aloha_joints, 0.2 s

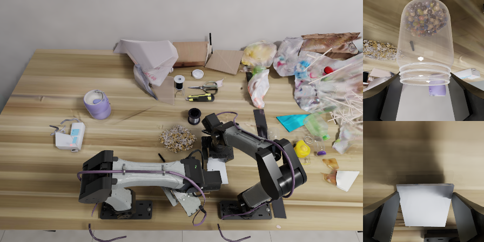R joints 27 87 47 -43 6 26, 207 -133 32, 16 -4 -99, 1 -100 5, 76. L joints -83 84 62 -78 -16 61, 99 62 131, 25 20 -95, -58 81 2, 66. Camera -165 36 926, 54 -2 -84, 0 -100 2
[-1.444, 1.459, 1.084, -1.370, -0.277, 1.059, 0.76, 0.471, 1.513, 0.824, -0.758, 0.111, 0.452, 0.88]

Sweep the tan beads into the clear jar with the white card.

[-1.383, 1.455, 1.049, -1.307, -0.315, 1.130, 0.58, 0.445, 1.532, 0.800, -0.702, 0.066, 0.442, 0.69]
